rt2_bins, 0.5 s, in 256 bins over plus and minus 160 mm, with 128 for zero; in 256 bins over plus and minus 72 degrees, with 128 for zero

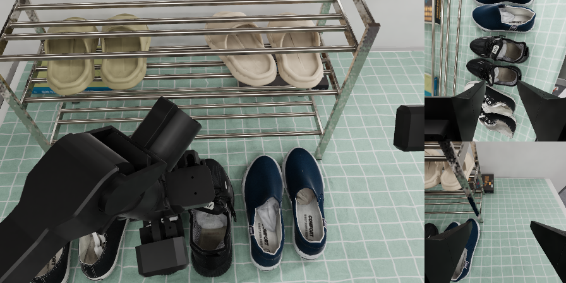R 349 -301 316, 75 -2 -66, -1 -100 1, 86. L 246 119 251, 33 -15 -93, -94 -17 -31, 46. Camera 8 58 746, 58 -2 -81, -3 -100 0

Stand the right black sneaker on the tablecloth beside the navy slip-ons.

1 128 128 128 128 128 128 0 128 128 128 128 128 128 118
